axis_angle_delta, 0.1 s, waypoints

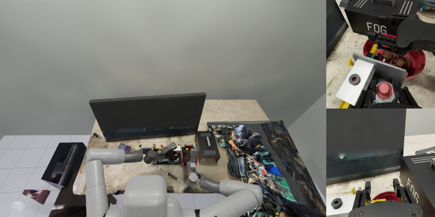R 478 -256 153, 99 -7 -12, -7 -100 0, 45. L 433 -158 108, 33 -75 -57, -91 -41 0, 32. Camera -82 -40 1149, 70 -2 -72, -2 -100 1

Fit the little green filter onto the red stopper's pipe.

right position: 0.1 0.0 0.1; rotation: 0.93 0.19 -0.33 0.1; gripper: 4.4
left position: 0.0 0.1 -0.5; rotation: 0.97 0.18 0.13 0.4; gripper: 0.0
